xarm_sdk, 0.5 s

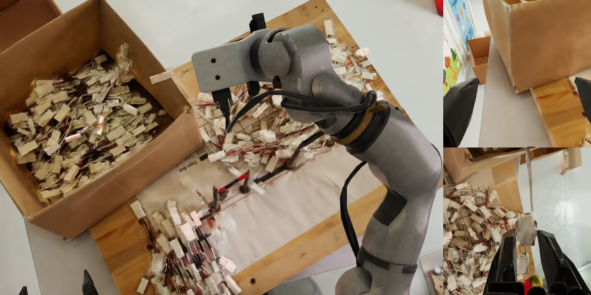R 376 -149 240, 52 15 -84, 85 -22 48, 19. L 231 215 147, 92 -23 -32, -24 -97 1, 82. Camera 107 19 873, 25 -14 -96, -48 -87 0
right.set_servo_cartesian([376.4, -148.9, 240.4, 150.1, -13.7, 83.3])
right.set_gripper_position(196)
left.set_servo_cartesian([231.0, 215.4, 146.6, 177.9, -71.2, -11.9])
left.set_gripper_position(850)

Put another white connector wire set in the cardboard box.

right.set_servo_cartesian([402.1, -84.7, 244.8, 145.8, -13.1, 86.4])
right.set_gripper_position(0)
left.set_servo_cartesian([231.1, 215.4, 146.6, 177.8, -71.2, -11.8])
